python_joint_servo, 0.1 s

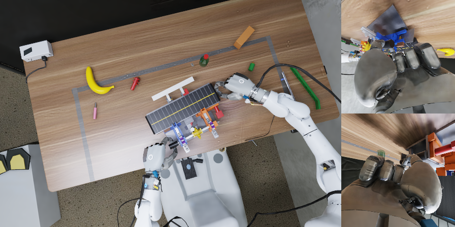R joints -43 -52 -28 -80 -24 34 4, 552 -171 81, 13 47 -87, -95 -19 -25, 0, tips -53 -160 223, -53 -164 222, -28 -145 132, -7 -147 129, 13 -153 122. L joints 93 54 9 -147 25 31 -2, 371 91 133, 11 -49 -87, 98 22 0, 19, tips -65 153 216, -66 183 218, -33 152 123, -12 154 120, 8 159 113. Camera 404 98 1133, 10 -3 -99, -28 -96 0
right.servo_j([-0.743, -0.907, -0.480, -1.394, -0.420, 0.599, 0.077])
right.gripper.move(0.000)
right.move_thumb(-0.053, -0.160, 0.223)
right.move_index(-0.053, -0.164, 0.222)
right.move_middle(-0.028, -0.145, 0.132)
right.move_ring(-0.007, -0.147, 0.129)
right.move_little(0.013, -0.153, 0.122)
left.servo_j([1.616, 0.951, 0.155, -2.571, 0.441, 0.539, -0.036])
left.gripper.move(0.019)
left.move_thumb(-0.065, 0.153, 0.216)
left.move_index(-0.066, 0.183, 0.218)
left.move_middle(-0.033, 0.152, 0.123)
left.move_ring(-0.012, 0.154, 0.120)
left.move_little(0.008, 0.159, 0.113)

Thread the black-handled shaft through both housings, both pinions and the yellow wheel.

right.servo_j([-0.748, -0.903, -0.485, -1.401, -0.419, 0.600, 0.079])
left.servo_j([1.585, 0.944, 0.192, -2.575, 0.457, 0.562, -0.044])
left.gripper.move(0.000)
left.move_thumb(-0.065, 0.152, 0.216)
